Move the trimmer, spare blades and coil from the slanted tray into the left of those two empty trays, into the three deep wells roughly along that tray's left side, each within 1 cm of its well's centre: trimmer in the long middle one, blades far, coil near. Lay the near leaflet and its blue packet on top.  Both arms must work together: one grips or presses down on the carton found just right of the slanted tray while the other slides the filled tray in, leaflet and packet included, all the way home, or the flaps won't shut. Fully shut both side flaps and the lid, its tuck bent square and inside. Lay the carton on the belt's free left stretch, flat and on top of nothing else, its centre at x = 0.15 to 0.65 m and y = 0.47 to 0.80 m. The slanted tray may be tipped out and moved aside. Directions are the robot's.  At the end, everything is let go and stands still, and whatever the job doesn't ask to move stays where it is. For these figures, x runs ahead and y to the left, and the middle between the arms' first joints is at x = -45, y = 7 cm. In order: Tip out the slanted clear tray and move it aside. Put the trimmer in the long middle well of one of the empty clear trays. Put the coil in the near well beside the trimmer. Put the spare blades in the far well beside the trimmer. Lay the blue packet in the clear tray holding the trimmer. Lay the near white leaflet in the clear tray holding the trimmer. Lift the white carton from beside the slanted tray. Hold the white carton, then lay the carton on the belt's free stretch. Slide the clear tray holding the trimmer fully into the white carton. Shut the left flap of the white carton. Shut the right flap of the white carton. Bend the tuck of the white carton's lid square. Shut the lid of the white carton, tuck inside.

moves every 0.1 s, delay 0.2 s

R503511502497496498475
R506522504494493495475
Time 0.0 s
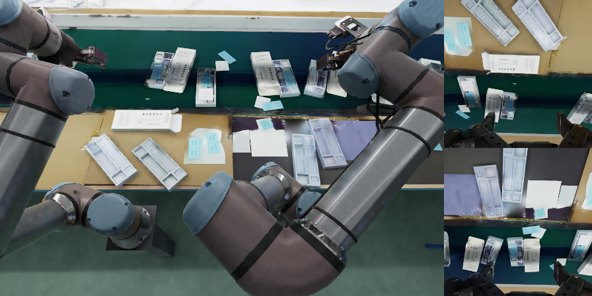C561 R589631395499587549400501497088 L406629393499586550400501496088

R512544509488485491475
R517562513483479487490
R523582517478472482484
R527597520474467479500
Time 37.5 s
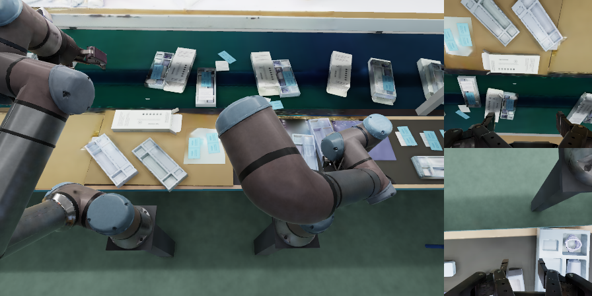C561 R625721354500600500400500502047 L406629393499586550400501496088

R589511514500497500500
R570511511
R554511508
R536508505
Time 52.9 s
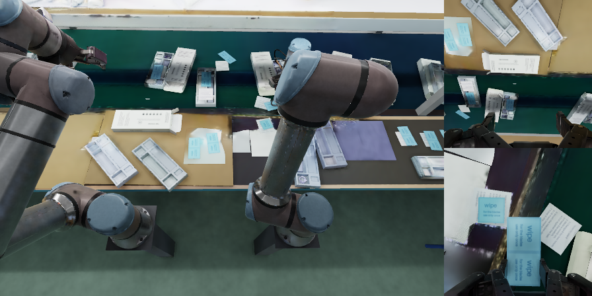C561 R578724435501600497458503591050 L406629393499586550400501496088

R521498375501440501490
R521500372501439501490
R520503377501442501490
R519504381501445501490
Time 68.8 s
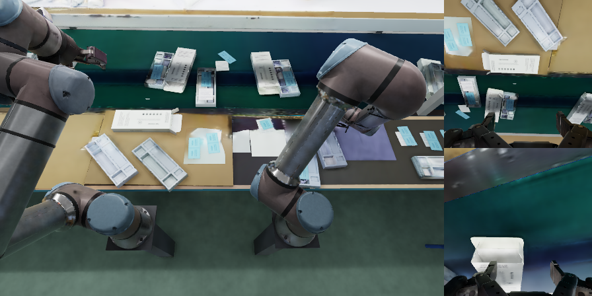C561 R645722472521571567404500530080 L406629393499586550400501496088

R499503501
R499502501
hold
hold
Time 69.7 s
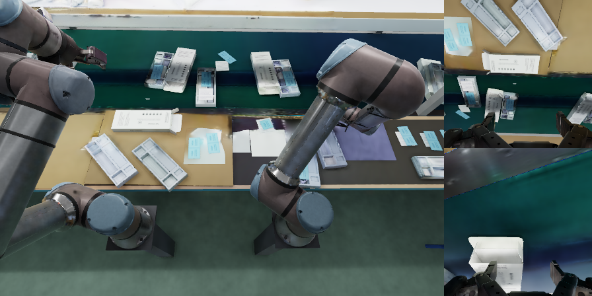C561 R645723473521571567405500530080 L406629393499586550400501496088

R504520517
R504519516500500500467
R504517515500500500481
R504516514
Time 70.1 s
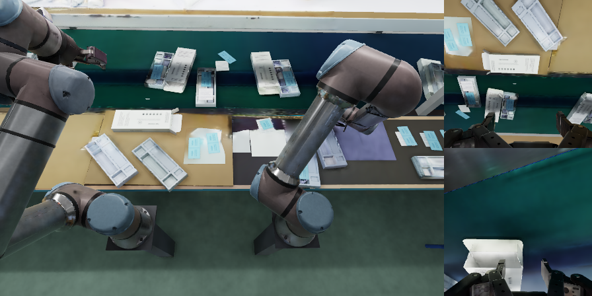C561 R645727476521571567404500529041 L406629393499586550400501496088

R504515514
R504511510
R503507507
R502504504
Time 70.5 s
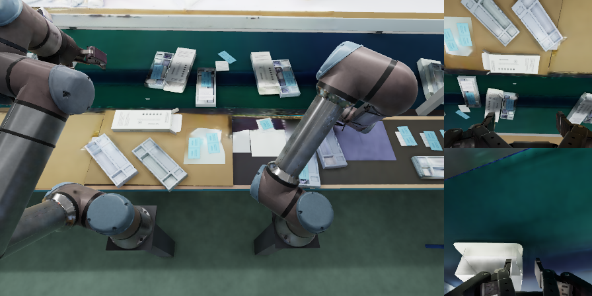C561 R646731479521571567404500529037 L406629393499586550400501496088

R501502502
hold
hold
hold
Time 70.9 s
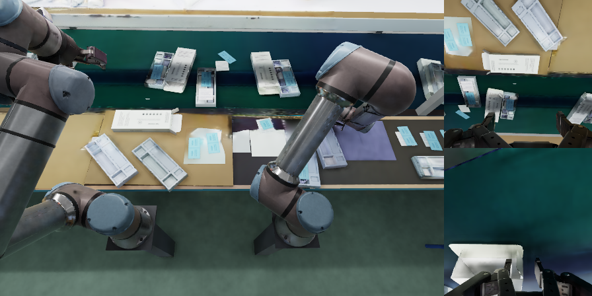C561 R646732480521571567404500529037 L406629393499586550400501496088

hold
R500500500500500500463 L500500500500500500477
R500500500500500500463 L500500500500500500477
R500500500500500500463 L500500500500500500477
hold
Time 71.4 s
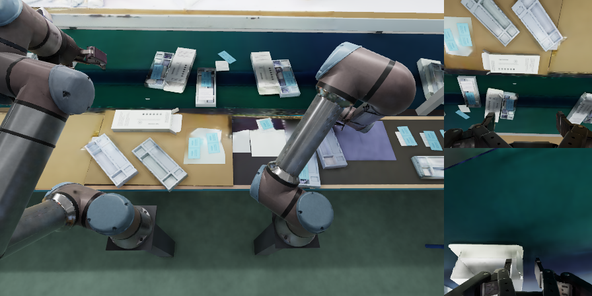C561 R647732480521571567404500529037 L406629393499586550400501496088

R500500500500500500472 L500500500500500500486
R500500500500500500486
hold
hold
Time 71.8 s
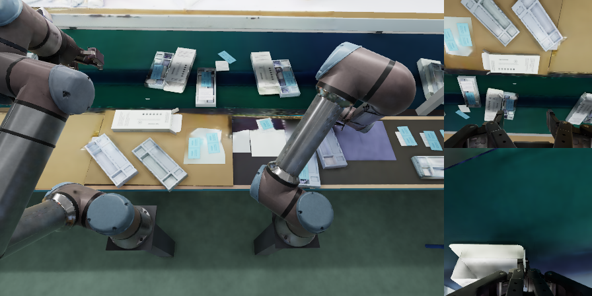C561 R647732480521571567404500529003 L406629393499586550400501496065

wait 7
R500488500 L508509498497497502500
R500477499 L515519496493494503500
R497465495500498500497 L529537493487488506500
R494456490501495500497 L541551490482483508500
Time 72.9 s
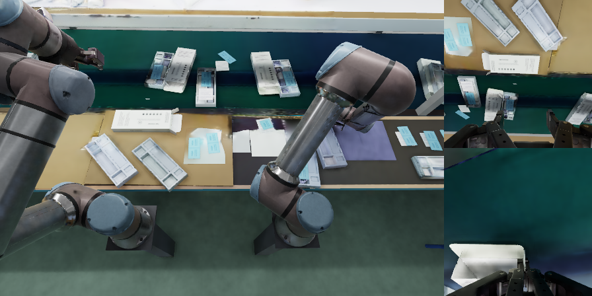C561 R646732480521571567404500529003 L407630393498587549400501495065

R485460476500487500497 L552565488478478511500
R478465462500480500497 L559573485475475513500
R471473451500474500497 L564578484474473514500
R466479443501470500497 L566581482473472515500
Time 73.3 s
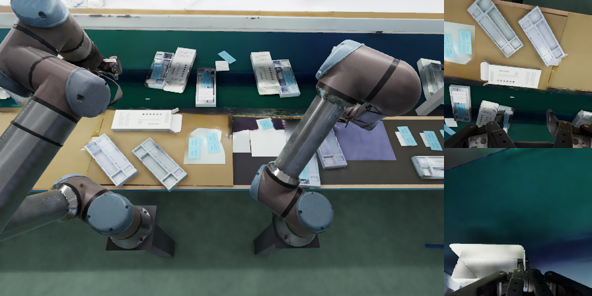C561 R644722477516571568403500523003 L417643391487593534402494481065

R463482439501468500497 L568581482472472515500
R462484437501467500497 L569582481472472515500
R461485437501466500497 L569582481471471515500
R461486438501466500497 L569582481471471515500
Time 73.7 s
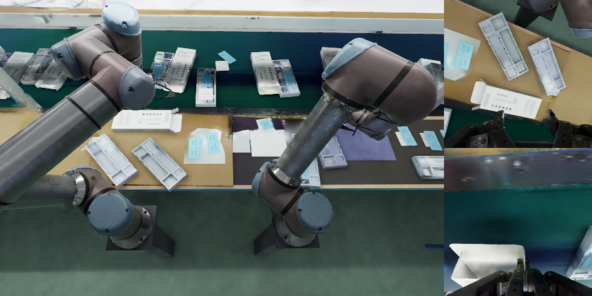C561 R637718463499571570400500498003 L433662388472596506410476463065

R461487439501466500497 L569582481471471515500
R460487440501466500497 L570582482471471515500
R460488441501466500497 L570582482471471515500
R460488442501467501497 L571583482471471515500
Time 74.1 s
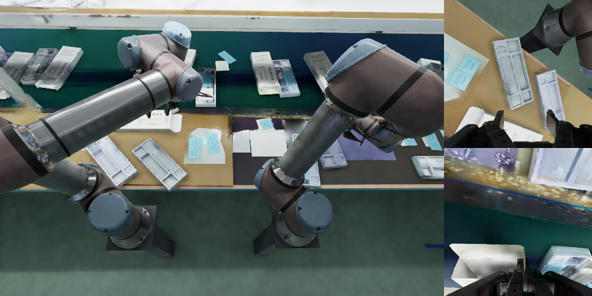C561 R628715448479571567405500470003 L450682384464590475425456451065

R460488443501467501497 L571577488469469515500
R459489443501467501497 L571571493467467516500
R459489444501466501497 L567552506464465517500
R459490445501466500497 L563536517463463518500
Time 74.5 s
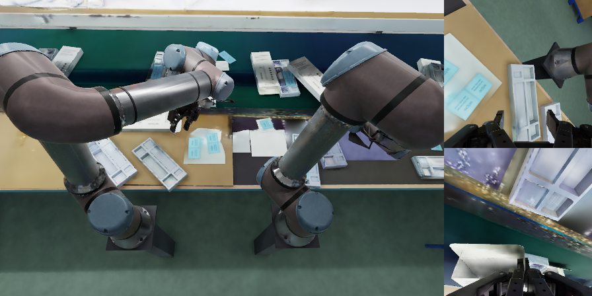C561 R619712434461571558417500444003 L467701381465575444443435449065

R459490446501466500497 L557518529461462519500
R460490447501466500497 L553505538461461519500
R460490448501466500497 L548496544461461519500
R460491448501466500497 L545491548461461519500
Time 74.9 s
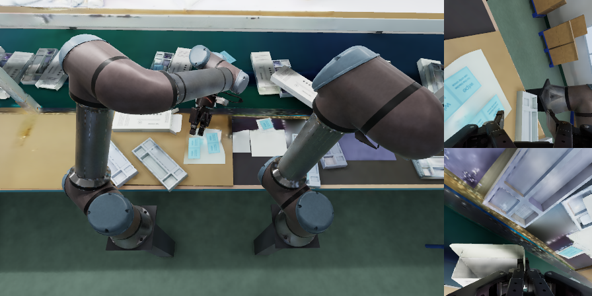C561 R609711420446571545436500423003 L482709385478548415468414459065

R459491449500466500497 L539489547465465517500
R459491449500466500497 L534490546468468516500
R454491449500466500497 L526492538474474513500
R451491450500466500497 L520494532479480510500
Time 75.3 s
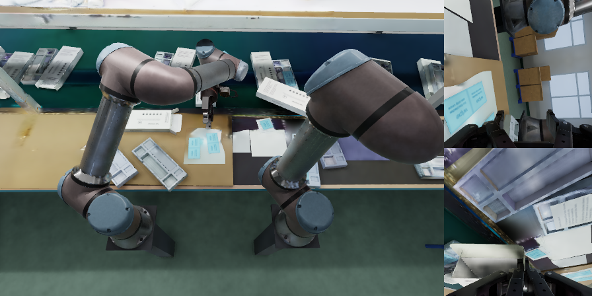C561 R600709408436571528460500408003 L492706397502517402490402483065

R445492451500467500497 L513496521486486506500
R440493453500469500497 L508498514492492504500
R432494457500472501497 L504499507496495502500
R425495460500475501497 L502500504498498501500
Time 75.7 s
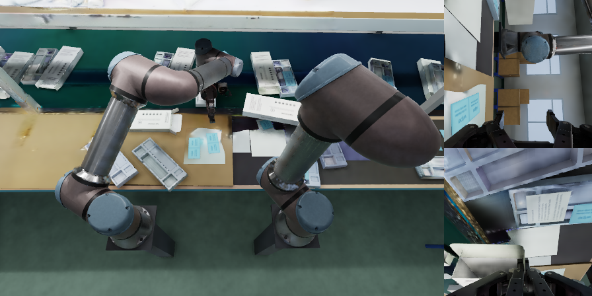C561 R589707396430571509487500401003 L496705404517502401499400498065

R414496467500480501497 L501500502
R405497472500484500497
R398498477500488500497
R393499480500491500497
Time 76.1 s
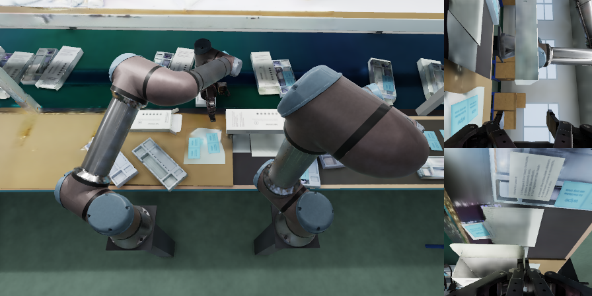C561 R570706386429571495507500400003 L497705405519500402500400500065

R393500483501492500497
R393500484501493500497
R403500486501494500497
R412500487500495500497
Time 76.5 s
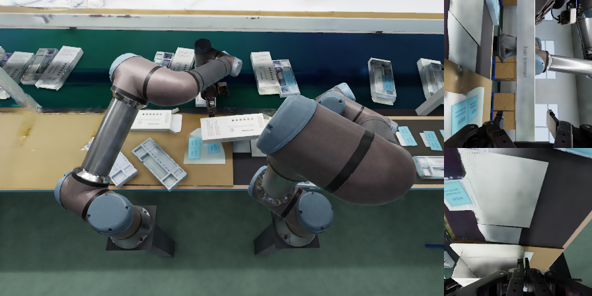C561 R545706381430571490514500401003 L497705405519500402500400500065

R430500489500496500497
R445500492
R463499494
R478499496
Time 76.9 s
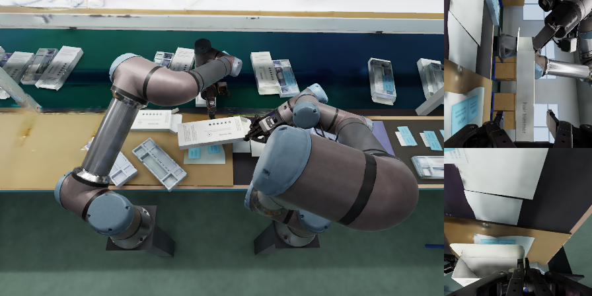C561 R525706378431571487518500402003 L497705405519500402500400500065

R488499498
R494500499
R497500499
hold
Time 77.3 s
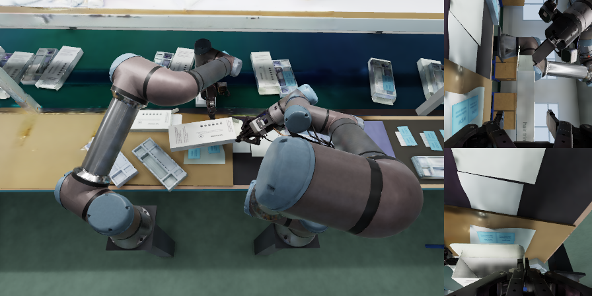C561 R520706377431571486519500402003 L497705405519500402500400500065

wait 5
L501500490
L502500481
L503500470
L504500462
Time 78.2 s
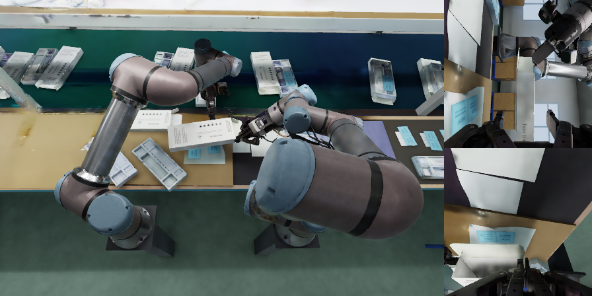C561 R520706376431571487519500402003 L497705404519500402500400500065

L504500463500500499500
L503500466
L502500476
L502500485
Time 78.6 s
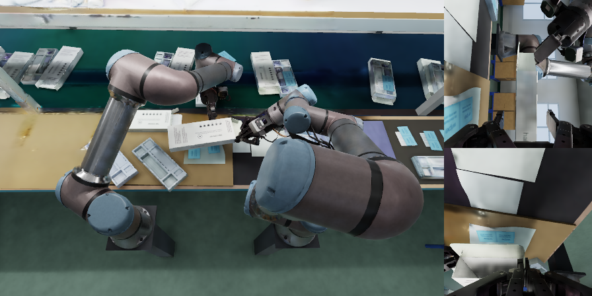C561 R520706376431571487519500402003 L498704395519500402500400500065

L501500492
L501500496
L501501498
hold
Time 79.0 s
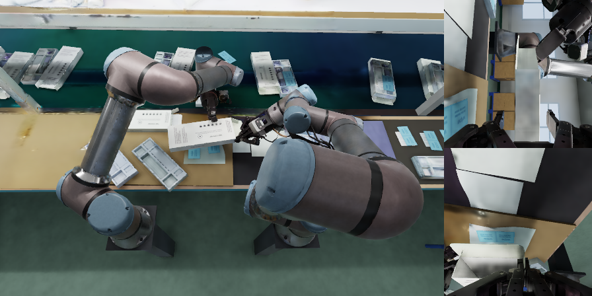C561 R520706376431571487519500402003 L498704392519500402499400500065

hold
hold
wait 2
L500500500500500500460
L500500500500500500460
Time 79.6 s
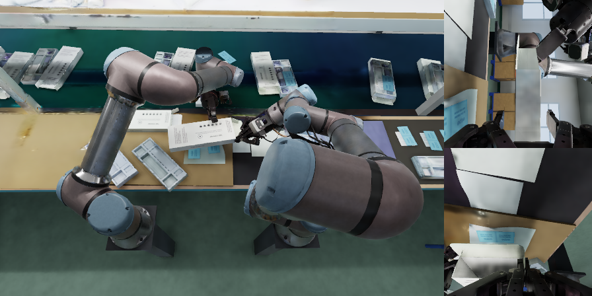C561 R520706376431571487519500402003 L499705391519500402499400500065

L500500500500500500460
hold
L500500500500500500460
L500500500500500500461
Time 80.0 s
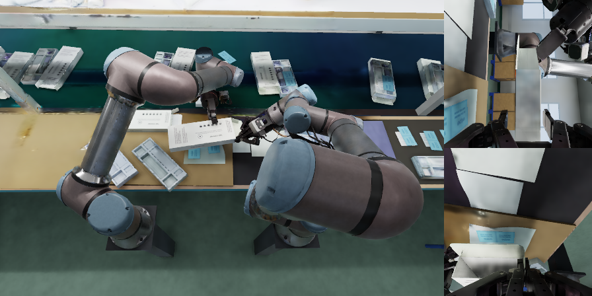C561 R520706376431571487519500402003 L499705391519500402499400500040

L499500500500500500468
L499500500500500500468
L499500500500500500468
hold
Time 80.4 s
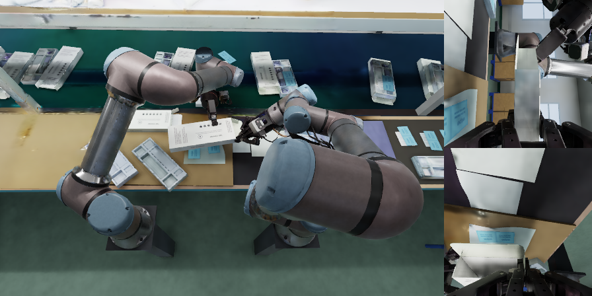C561 R520706376431571487519500402003 L499704391519500402499400500033

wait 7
R500500500500500500523
R500500500500500500523
R501499500500500500523
R501499500500500500523
R509499500500500500516
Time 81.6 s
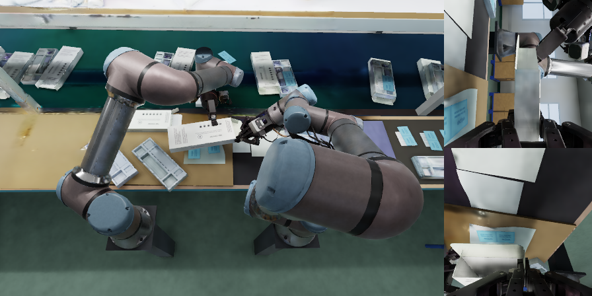C561 R520706376431571487519500402017 L498705391519500402499400500033

R517498500
R523498496
R525498493
R520499486
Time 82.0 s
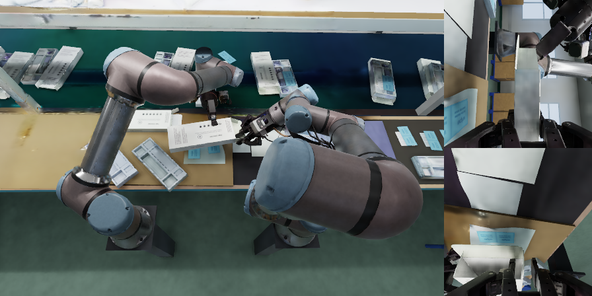C561 R522705376431571487519500402026 L498705391519500402499400500033

R515499481
R516492485
R518484490
R522478503
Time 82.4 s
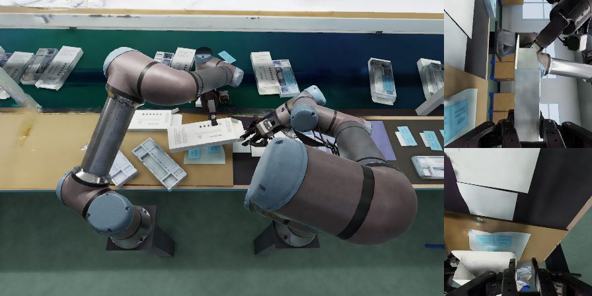C561 R527705374431571487519500402026 L498704391519500402499400500033

R526473514
R511481532
R495492547
R476508549
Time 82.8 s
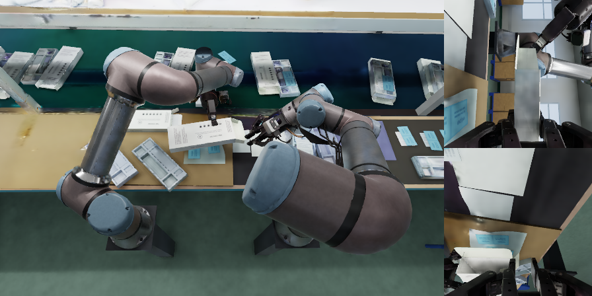C561 R532699375431571487519500402026 L499704391519500402499400500033

R461522548
R461525536
R465523526
R478516524
